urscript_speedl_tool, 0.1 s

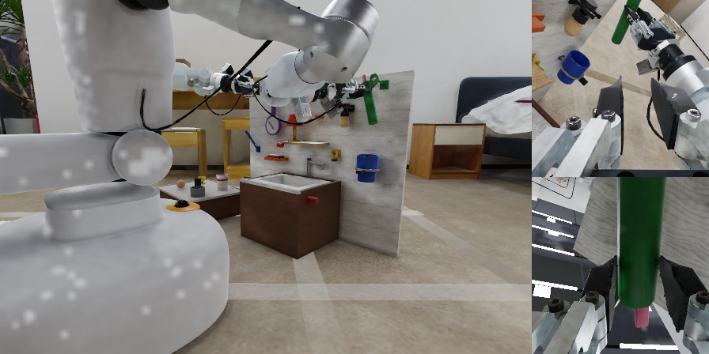R 310 -92 927, 96 0 29, -27 39 88, 28. L 6 -115 1085, 85 19 -49, -27 -64 -72, 20. Camera 448, 0 18 98, 100 0 0

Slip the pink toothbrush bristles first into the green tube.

speedl(in_tool([0.003, -0.002, 0.004, 0.00, 0.00, 0.00]), a=5) # right
rq_move(221) # right
speedl(in_tool([0.000, 0.000, 0.000, 0.00, 0.00, 0.00]), a=5) # left
rq_move(201) # left
